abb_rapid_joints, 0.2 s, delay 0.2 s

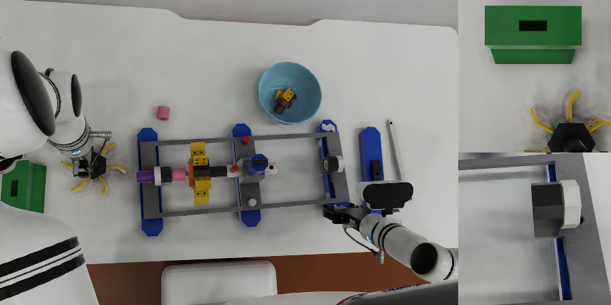R joints 60 96 -31 104 1 -59 -26, 222 -213 22, 34 2 -94, 5 -100 0, 56. L joints -82 -72 40 -74 16 -24 -86, 326 330 113, 0 2 -100, 100 0 0, 36. Camera 153 197 892, 23 -17 -96, -5 -98 17
T_ROB_R: MoveAbsJ [60.4,96.4,-31.2,103.8,1.5,-58.7,-26.2], vmax, fine, tool0;
T_ROB_R: g_MoveTo 55.8;
T_ROB_L: MoveAbsJ [-81.6,-72.1,40.0,-73.5,15.6,-23.6,-86.4], vmax, fine, tool0;
T_ROB_L: g_MoveTo 35.5;

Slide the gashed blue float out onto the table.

T_ROB_R: MoveAbsJ [60.7,96.8,-31.2,103.6,2.3,-58.7,-26.4], vmax, fine, tool0;
T_ROB_R: g_MoveTo 0.0;
T_ROB_L: g_MoveTo 35.6;
